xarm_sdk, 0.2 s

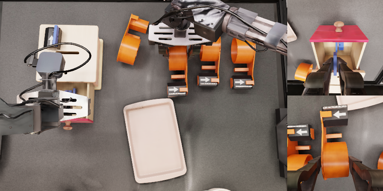R 227 -100 81, -19 -8 -98, 5 99 -10, 48. L 96 180 121, 28 -3 -96, 3 100 -2, 6. Camera 0 3 833, 16 -2 -99, 0 -100 2
right.set_servo_cartesian([226.6, -100.2, 80.9, -174.5, -10.6, 176.2])
right.set_gripper_position(644)
left.set_servo_cartesian([96.0, 180.2, 121.0, -178.6, 16.2, 178.7])
left.set_gripper_position(80)

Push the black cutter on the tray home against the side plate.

right.set_servo_cartesian([254.0, -99.6, 74.4, -175.5, -9.7, 175.4])
right.set_gripper_position(51)
left.set_servo_cartesian([107.1, 187.8, 78.4, -180.5, 16.2, 178.6])
left.set_gripper_position(0)
